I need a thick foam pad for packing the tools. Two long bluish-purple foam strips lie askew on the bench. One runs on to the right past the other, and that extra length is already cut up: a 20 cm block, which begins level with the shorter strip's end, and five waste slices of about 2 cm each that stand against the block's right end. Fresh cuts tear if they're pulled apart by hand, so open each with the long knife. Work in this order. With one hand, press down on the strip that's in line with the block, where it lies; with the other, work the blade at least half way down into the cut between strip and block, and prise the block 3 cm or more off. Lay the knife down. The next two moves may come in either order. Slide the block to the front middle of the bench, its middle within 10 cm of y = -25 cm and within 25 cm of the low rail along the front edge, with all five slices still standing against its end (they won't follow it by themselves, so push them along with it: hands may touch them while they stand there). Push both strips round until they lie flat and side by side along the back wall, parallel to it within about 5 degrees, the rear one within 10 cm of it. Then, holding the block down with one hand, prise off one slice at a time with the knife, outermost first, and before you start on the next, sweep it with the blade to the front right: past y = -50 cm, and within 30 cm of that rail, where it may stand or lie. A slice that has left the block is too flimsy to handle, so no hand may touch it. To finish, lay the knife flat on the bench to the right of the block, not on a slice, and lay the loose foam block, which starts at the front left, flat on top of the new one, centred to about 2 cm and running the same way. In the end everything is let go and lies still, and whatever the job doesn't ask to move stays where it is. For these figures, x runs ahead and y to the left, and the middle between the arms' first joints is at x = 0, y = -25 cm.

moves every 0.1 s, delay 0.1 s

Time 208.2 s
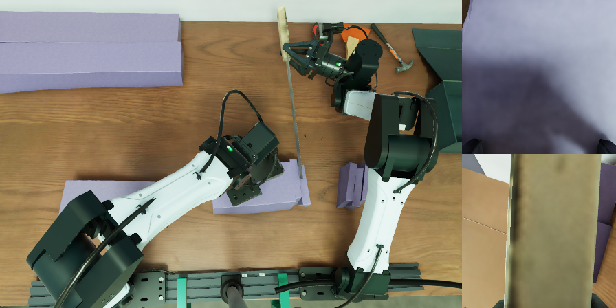C572 R542667373407500537510596526031 L517686290519598507538500408051

R499470498503499501490 L497505498
R500477500 L497505498
R500488501497501502490 L497505498
R501496502494501503490 L497505498
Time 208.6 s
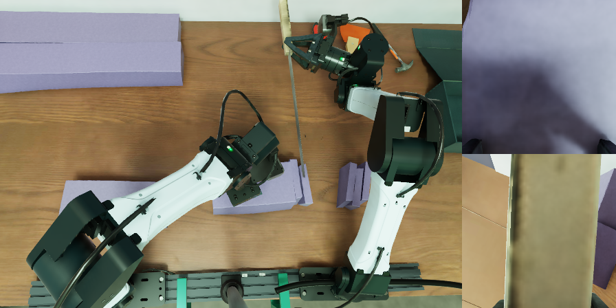C572 R542659373407498535511593534031 L517686290519598507538500408051

R501499502494501503490 L497505498
R501499502494501503490 L497505498
R501499502494501502490 L497505498
R500500501496500502490 L497505498
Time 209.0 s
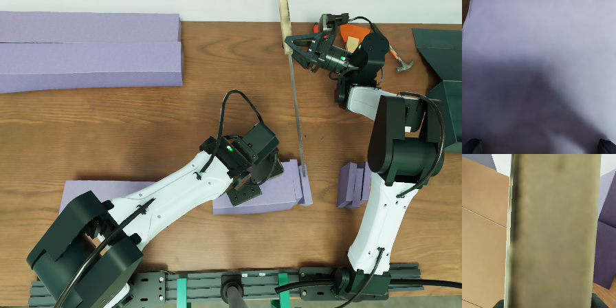C572 R542659373407498535510594532031 L517686290519598507538500408051

L498505498
L497505498
L497505498
L497505498
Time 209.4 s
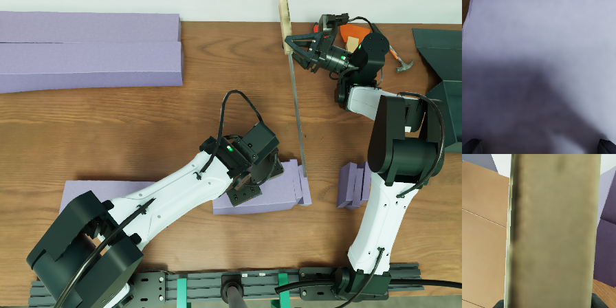C572 R542659373407498535509595529031 L517686290519598507538500408051

L497505498
R498500501 L497505498
R496500501 L498505498
R493500501 L497505498
R491500500 L497505498
R493500501 L497504498
R494500501 L497505498
R494500500 L497505498
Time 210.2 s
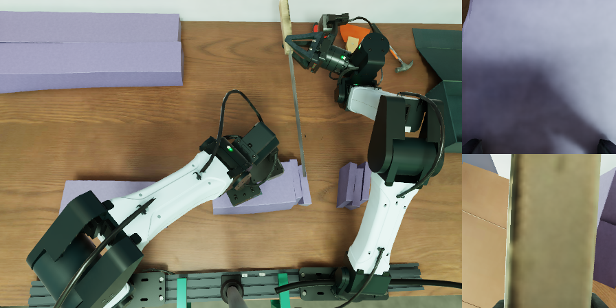C572 R542659373407498536509595529031 L517686290519598507538500408051

R493500500 L497505498
R493500500 L497505498
R494500500 L497505498
R496500499 L497505498
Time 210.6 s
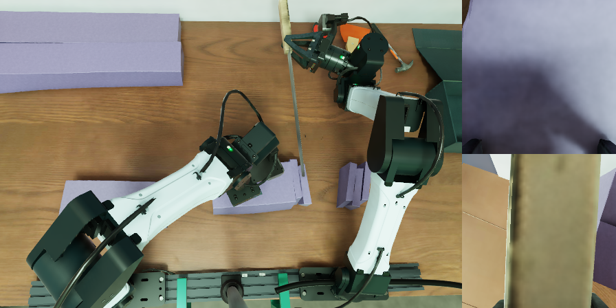C572 R541659373407497536509595529031 L517686290519598507538500408051

L497505498
L497505498
L497505498
R501500500 L497505498
R502500500 L497505498
